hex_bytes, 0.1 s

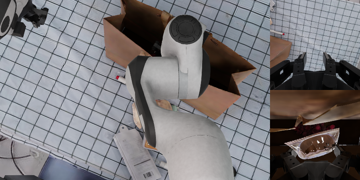R 109 1204 302, 1 100 1, 86 0 -51, 79. L -261 1007 365, 0 100 0, -98 0 21, 38. Camera 1350, 0 98 19, 100 0 0

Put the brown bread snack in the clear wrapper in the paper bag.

7FC8058018008008008728008008008008008008D3
